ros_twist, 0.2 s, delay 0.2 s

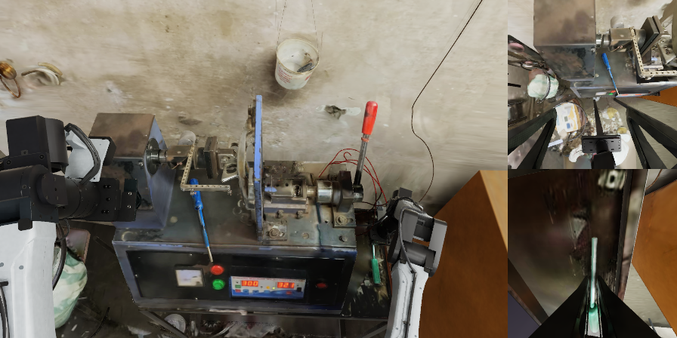R 447 -365 -307, -2 15 -99, -6 -99 -15, 13. L 272 275 309, 45 -1 -89, -1 -100 1, 98. Camera -5 -10 861, 53 5 -85, 5 -100 -3

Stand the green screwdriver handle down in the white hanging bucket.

right_twist: {linear: {x: -0.031, y: -0.007, z: 0.092}, angular: {x: 0.03, y: -0.01, z: -0.01}}
right_gripper: {position: 0.000}
left_twist: {linear: {x: 0.000, y: 0.000, z: 0.000}, angular: {x: 0.00, y: 0.00, z: 0.00}}
left_gripper: {position: 0.098}
